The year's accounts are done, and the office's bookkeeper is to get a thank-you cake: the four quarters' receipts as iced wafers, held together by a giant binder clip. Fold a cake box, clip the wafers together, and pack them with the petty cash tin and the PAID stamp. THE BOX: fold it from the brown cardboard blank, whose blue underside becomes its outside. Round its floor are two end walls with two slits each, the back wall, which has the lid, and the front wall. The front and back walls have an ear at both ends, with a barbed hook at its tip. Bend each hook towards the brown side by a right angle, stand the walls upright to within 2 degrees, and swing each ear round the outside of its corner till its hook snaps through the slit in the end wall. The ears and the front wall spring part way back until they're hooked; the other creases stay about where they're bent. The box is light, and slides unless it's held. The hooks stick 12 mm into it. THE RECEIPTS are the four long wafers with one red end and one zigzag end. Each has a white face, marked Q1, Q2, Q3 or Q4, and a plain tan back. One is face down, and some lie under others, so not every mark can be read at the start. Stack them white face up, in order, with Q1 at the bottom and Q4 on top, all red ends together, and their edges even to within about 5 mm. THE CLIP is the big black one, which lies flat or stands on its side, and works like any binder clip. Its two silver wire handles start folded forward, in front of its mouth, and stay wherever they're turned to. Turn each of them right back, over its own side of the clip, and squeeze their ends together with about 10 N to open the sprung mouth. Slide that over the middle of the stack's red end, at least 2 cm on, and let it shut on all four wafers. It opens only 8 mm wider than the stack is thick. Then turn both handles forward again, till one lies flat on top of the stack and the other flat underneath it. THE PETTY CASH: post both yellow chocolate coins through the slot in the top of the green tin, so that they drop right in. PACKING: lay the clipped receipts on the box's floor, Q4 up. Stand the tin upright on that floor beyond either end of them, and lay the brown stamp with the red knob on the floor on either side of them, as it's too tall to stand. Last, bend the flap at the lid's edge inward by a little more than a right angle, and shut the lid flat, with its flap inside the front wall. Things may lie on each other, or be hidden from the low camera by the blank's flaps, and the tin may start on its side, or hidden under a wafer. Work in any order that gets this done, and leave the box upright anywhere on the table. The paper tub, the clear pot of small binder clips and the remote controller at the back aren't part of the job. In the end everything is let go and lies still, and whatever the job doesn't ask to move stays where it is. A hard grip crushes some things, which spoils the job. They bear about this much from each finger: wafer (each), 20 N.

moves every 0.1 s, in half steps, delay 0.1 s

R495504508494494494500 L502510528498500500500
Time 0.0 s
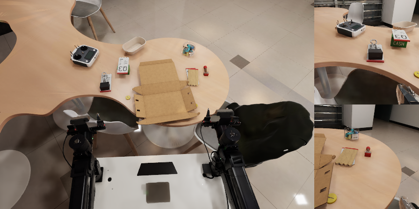C558 R578678358503510599600496497088 L416680347481512597598503518088

R491510513489488487500 L502522556494500498500
R487504517489482483500 L499514568
R485496519491480483495 L497496572508496501494
R483496519491480481495 L497494574508496499494
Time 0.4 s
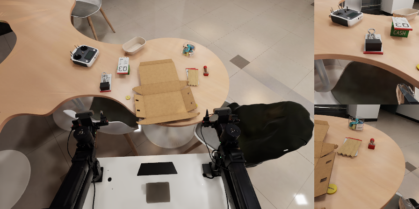C558 R577682360497521598599488506087 L416688358482522596598504517086

R483496519491480481500 L499492572508496499495
R485498519489482481500 L499496572506498498494
R487498519489482481500 L499504574504498498495
R487500519491482483500 L499508570502498496500
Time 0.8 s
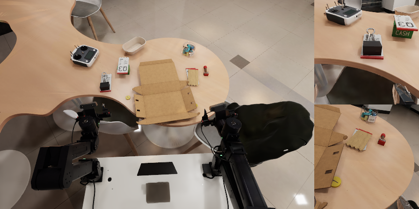C558 R574684363489531594596478518084 L417692372482525595598503517078

R487502519489480483500 L499510570500496496500
R485502519489480481500 L499514572498496498500
R487502517489482483500 L499516568
R487508517487482483494 L499518566496498498495
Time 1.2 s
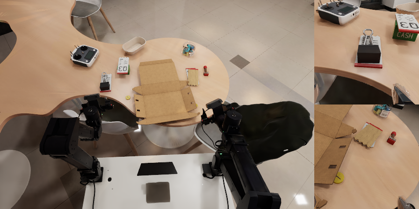C558 R572686367483540590590470531084 L417696385482527595598503518078

R485508517485480483494 L501518570496498496495
R485506517487480483500 L501522566494498498500
R485508515487480483500 L501528564494498498500
R485508517487480481500 L499526568494496498500
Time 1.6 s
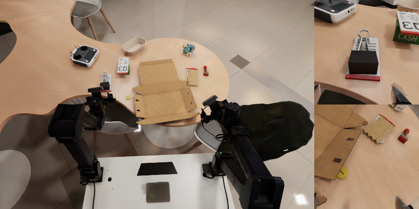C558 R570688370478552583583465544079 L418700399483530594598501518073

R485508515487482483500 L499524566494496498500
R485510517483478481495 L497514538
R484514521480476476495 L497506510
R482516523478474474495
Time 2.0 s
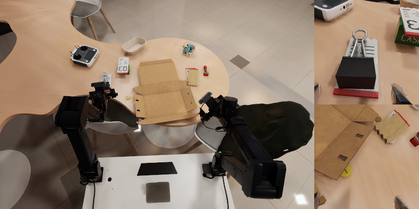C558 R568691374475563573572461558075 L418703407483533593598501518073

R484518521478474472500
R486518521478474472500
R486518521478474472500
R487518519476474474495
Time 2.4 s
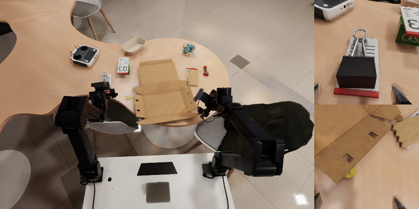C558 R564694379475577559554461574073 L418703407482533593598501519073

R487518519476474474495
R487518517476474472495
R487518517476474472500
R489518517476474472500
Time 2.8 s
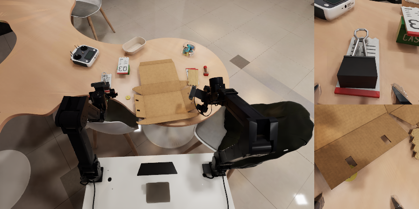C558 R562697384481588543534466587067 L418703407482533592598501519073

R489518517476476472500
R489516515476474472500
R489516515476474474500
R491516513474474474500
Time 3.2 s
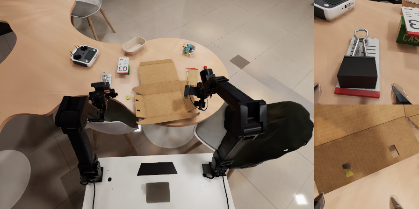C558 R559700389490596527515475596067 L418703407482533592598501519073

R491516513474474472500
R491514509476476474500
R494512506479480478500
R498508504481484483500
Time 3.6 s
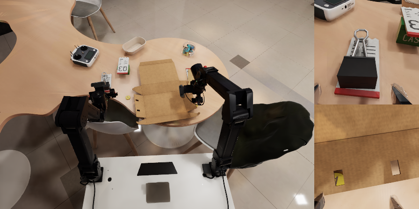C558 R556704393502599513498487599067 L418703407482533593598501519073

R500502498487490487500
R500502498489490489500
R498502500489490489500
R498504504489488487500
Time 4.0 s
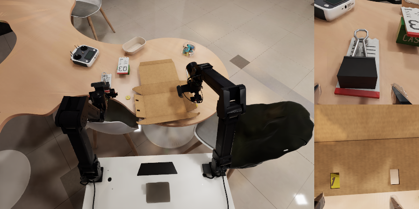C558 R555705395507600507491494599067 L418703407482533593598501519073

R498504502487488487500
R500502500489490489500
R502500494492494493500
R505496490494498496500
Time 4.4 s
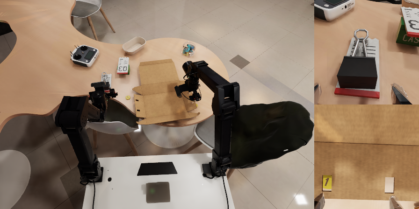C558 R554706396512599502485500599067 L418703407482533593598501519073

R503494492
R503496492
R503496492
R502496496
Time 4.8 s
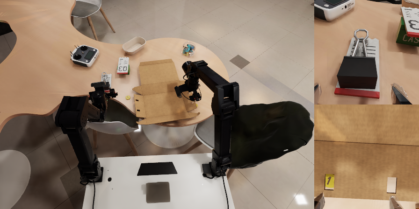C558 R555706396513599501484501599067 L418703407482533593598501519073

hold
hold
hold
hold
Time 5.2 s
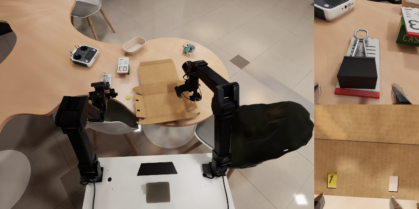C558 R555705396513599501484501599067 L418703407482533593598501519073

hold
R496512506502498500500 L497510518
R493526510 L493522536500502500500
R495536510504498500500 L491534541
R502540506 L493536540500506500500
R504524506 L494538530
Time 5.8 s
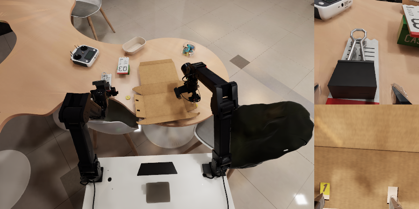C558 R554711396513599502483500599066 L417708414483533593598500518073

R502510504 L499544520
R502502502502498500494 L501530510
R502502500500500500494 L502512504
R502500502500500500488
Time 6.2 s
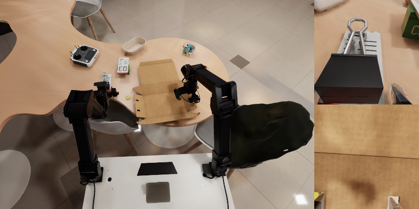C558 R554712397513599502483500598062 L417713416483533593598500518073

R502500502502500500488
R500500502502500500494 L500504500
R500500502502500500494 L500504500
R495500486500508500494 L500504500500500500494
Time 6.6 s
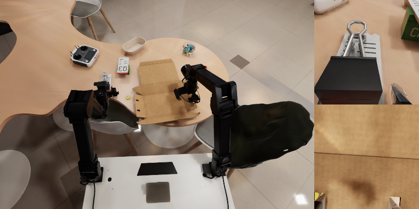C558 R554712397513599503483500598062 L417713416484533593599500517073

R490500469500514502504 L500502500500500500494
R487502459500520502500 L500500500500500500488
R483500457500520502500 L500500500500500500488
R483500457500520502500 L500500500500500500488
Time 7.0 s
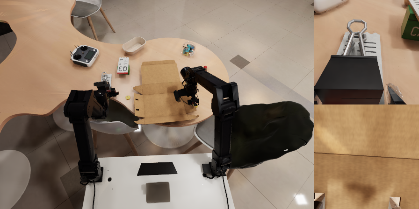C558 R553712391514599502492499600062 L417713416484533593599500517058

R483498455500522502500 L500500500500500500488
R483498455500522502500 L484476501500500500488
R483498457502522502500 L470452500500500500494
R488498475502514502500 L442458502500498500494
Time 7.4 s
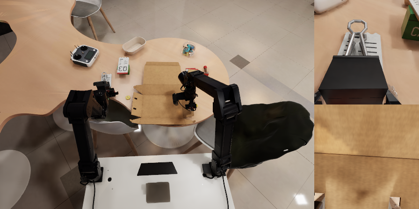C558 R551712382515599500504499600062 L414710416484533593599500517056

R493498491502508502500 L430480503500498500494
R496498500 L446500500498498500504
R496498500500502502514 L448500502
R496498500500502502505 L438500504
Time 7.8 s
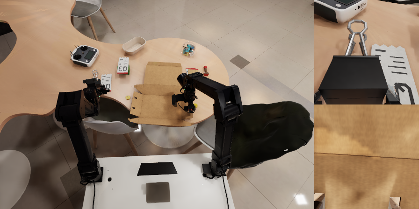C558 R550712381515599500507499600065 L402707417481533593598500520056

L450500502500500500500
L452522501
L460542503
L478540502
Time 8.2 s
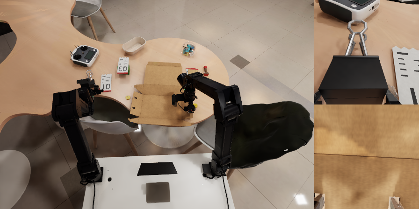C558 R550712381514599500507499600067 L393712417482534592598499520056

L488518501
R500470500 L500498504
R500446498
R500442496
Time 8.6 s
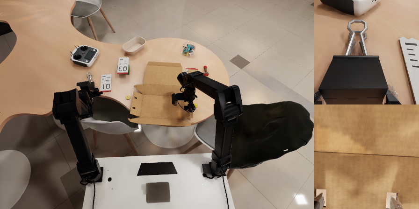C558 R550707382513599501507498600067 L391715417481533592598499520056

R503470492 L502498502500500500519
R502492494 L502500502500500500519
R502502496 L500500502500500500513
hold
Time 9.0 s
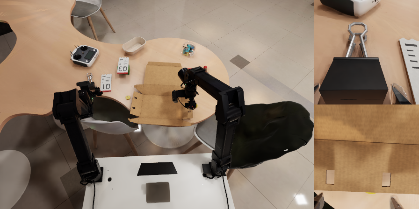C558 R550703381514599501507498600067 L391714417481533593598500520074

R502502498
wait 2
L503488492
L503476484
L503470482
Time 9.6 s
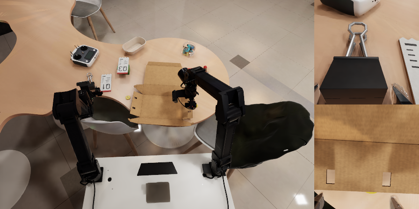C558 R550703381514599500507499600067 L391713416481533592598499520074

L503472486
L503482486
L503486488
L503486490
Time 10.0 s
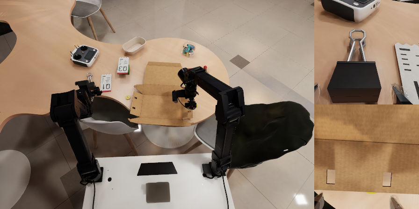C558 R550703381514599500507499600067 L392709414481533593598500520074

L501486490
L501486490
L501490490
L500494494
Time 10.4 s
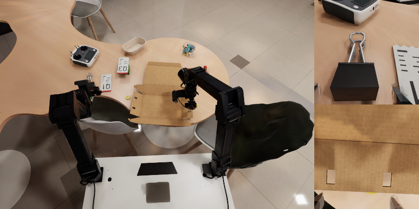C558 R550703381514599500507499600067 L392706413481533593598500520074

L498498496
L498498496
L498498498
L498498498
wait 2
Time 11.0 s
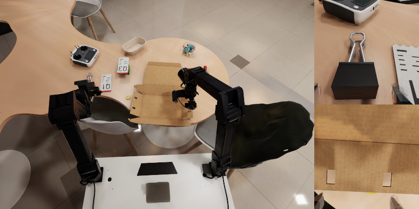C558 R550703381514599500507499600067 L392706413481533592598500520074

hold
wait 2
R501488508506514504500 L508484505486502499500
R505476518509530509500 L513468509472504496500
R508474535513540511504 L528472522464504493507
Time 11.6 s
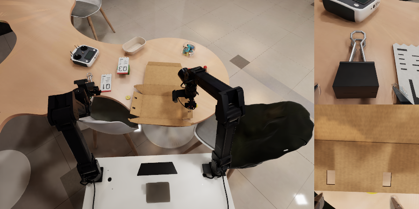C558 R550702382512599501515498599067 L392702413482539590598500520074

R511480545515542511500 L542498527458504493507
R511490549515542511506 L552520526454504493507
R510498553513542511500 L546516523456504493500
R508498555515542513505 L544520523456502493505
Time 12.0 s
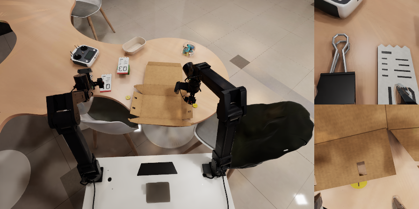C558 R553700390507600507540491591073 L401699420488560579599501514084

R508496555515542513500 L544524523454502493500
R508496557515542513500 L543526521454502493500
R508496557515542513500 L545526519456502493500
R510496557517542513505 L543534517456502493500
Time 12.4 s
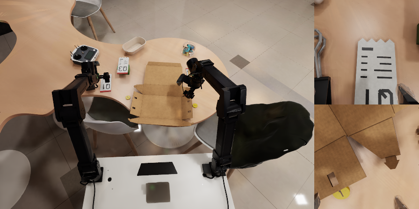C558 R555700400503599513563488577076 L409701427493578562599500511087

R510494557517542513505 L541540515456502493500
R510494559517542511506 L526534502468500496500
R508494559517542511500 L511522491482498497500
R510494557517544513505 L503508492494498500500
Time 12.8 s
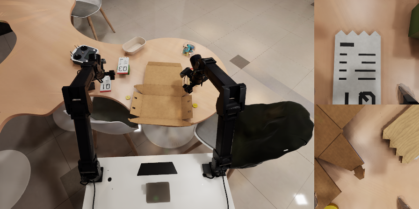C558 R557700409501598521581487557083 L415706429496588547600499509087

R512494559517544513500
R512496559517542513500 L498504500
R512496559517542511500
R512498559517544511500
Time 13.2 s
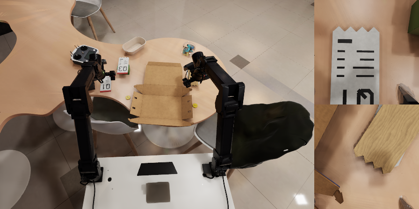C558 R559701418500596529594490533086 L415706429496588547600499509087

R514498561517544511500
R509498541514528507500
R510498535514526505500
R509500537514526505500
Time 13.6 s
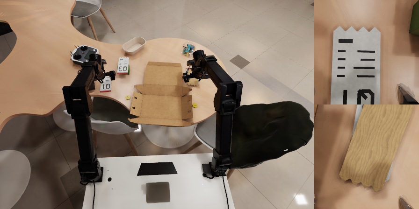C558 R560702425501594535599494514086 L415706429496588546600500510087

R511502541514528505500
R508498529510518503500
R508494525510516503500
R508494525510516503500
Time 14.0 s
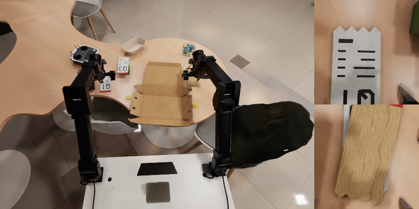C558 R561704429503593538600496502086 L415706429496589546600500510087

R508498527510516503500
R508498527510516503500
R508496525510516503500
R508496525510516501500
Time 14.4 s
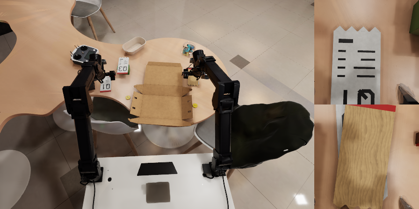C558 R562705432504592539600499493086 L415706429496589546600500510087

R507494521510512501500
R505492516508506499500
R505490512506504498500
R505492510506502498500
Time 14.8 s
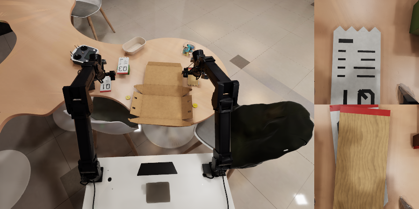C558 R562705434505591541599500489086 L415706429496589546600500510087

R505492508
R503492508
R504490506
R502492504
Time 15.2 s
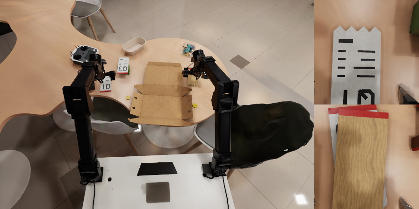C558 R563705435505591542599499488086 L415706429496589546600500510087

R500494502
R500494502
R500496500
hold
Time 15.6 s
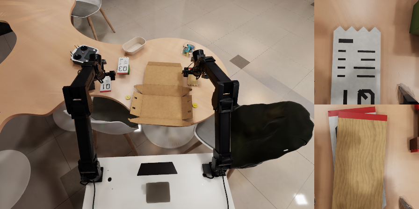C558 R563705435506590543599499488086 L415706429496589546600500510087

hold
hold
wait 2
R501512508 L497512508
R501524516 L497524516
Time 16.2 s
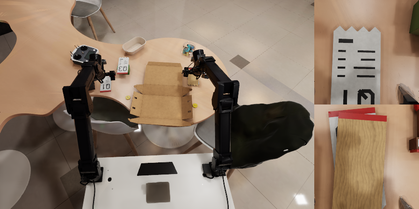C558 R563705435506590543599499488086 L415706429496588546600500510087

R501538520 L495534520
R501548516496500500500 L495534520
R499546512 L495532516
R499544508 L497534510
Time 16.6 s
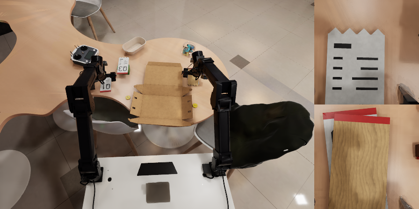C558 R563711438506590543599499488086 L414714432496589545599500510087

R500530504 L498520506
R500520500 L498510502
R500512500498498500494 L498500502500498498494
R500512500498498498494 L498502500500498498494
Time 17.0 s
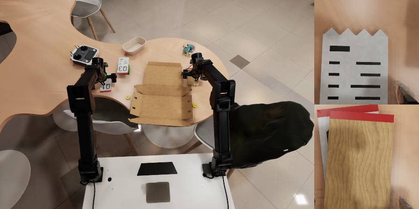C558 R563714439506590543599500488084 L414716433496589546599500510085

R498512498498498500488 L498502500500500500488
R500512498498498500488 L500502500500500500488
R498510500498498500488 L500500500500500500488
R498506500498500500488 L500500500500500500488
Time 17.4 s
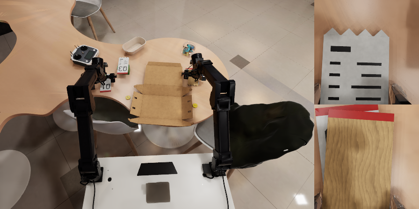C558 R563714438506590543599499488068 L414716433496589546599499511070

R498502500500500500488 L500500500500500500488
R498504498498500500488 L500500500500500500494
R498504496498500500488 L500500500500500500494
R496504496498498502488 L500500500500500500494
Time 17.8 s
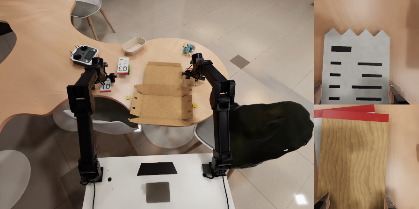C558 R564714439507590543599498487051 L414716433496589546599499511069

R496504496498498502488 L500500500500500500504
R496504496498500502488
R496504496498500502488
R494502496498498502488
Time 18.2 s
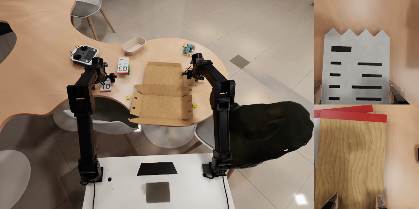C558 R564714439508590543599497487034 L414716433496589546599499511069

R494504496498498502488
R492504495498498502488
R492502497498498502488
R494504498498498502488
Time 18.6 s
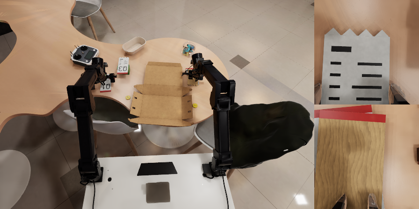C558 R565714439508590543599498487018 L414716433496589546599499511069

R494502498498500502490
R496502498500500502492
R498502500500500500494
R500502500500500500495
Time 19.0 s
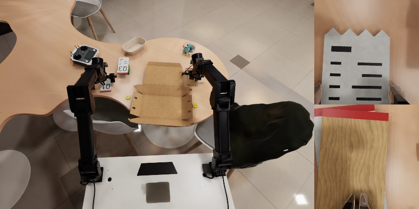C558 R564714439507590543599498488001 L414716433496589546599499511069

hold
hold
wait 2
R502482500500500500504 L500464498
R502462500 L500426498
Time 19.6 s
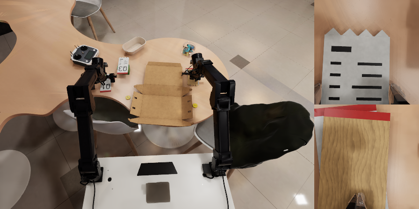C558 R563714438506590542599499488000 L414716433496589545599499511069

R504444500508494495500 L511400493500516500500
R511428509521490487500 L521392487502532500500
R517418513531486484500 L546428473500540500500
R517414517537484483500 L565460463498542500500
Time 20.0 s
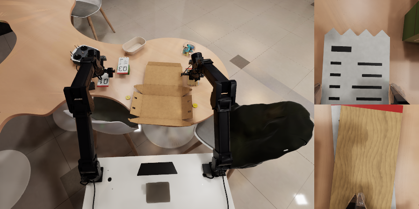C558 R561709435502590544600499497000 L416699431501589547600500498069

R517428517533486484500 L556480468498532500500
R515432511535486484500 L566486471500534498500
R514432503535484482500 L569488467502534500500
R514432507535488484500 L560488472504530500500
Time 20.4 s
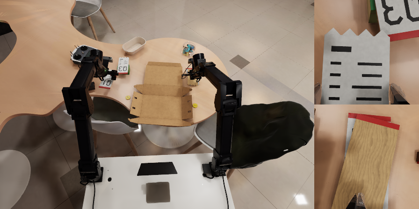C558 R560703433501583555599493509000 L427698424510590543598499478069

R512432505537488485500 L560488474504532498500
R512434497537486485500 L568488471504536498500
R512436499533488484500 L562490472502532498500
R508434501535486486500 L566488473504532498500
